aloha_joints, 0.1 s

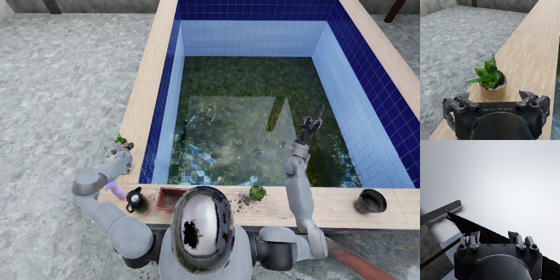R joints -54 51 27 99 -33 -19 33, 592 -501 580, 67 -35 65, -73 -16 67, 58. L joints 0 -35 82 -55 -120 -5 -22, 689 596 74, 70 37 -60, 47 -88 0, 101. Camera -112 -18 1330, 56 1 -83, 2 -100 -1
[-0.004, -0.609, 1.425, -0.965, -2.100, -0.086, -0.381, 0.99, -0.950, 0.898, 0.473, 1.720, -0.584, -0.337, 0.571, 0.57]

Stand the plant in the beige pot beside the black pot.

[0.073, -0.724, 1.409, -0.760, -2.130, -0.126, -0.308, 0.95, -0.950, 0.898, 0.473, 1.720, -0.584, -0.337, 0.571, 0.57]
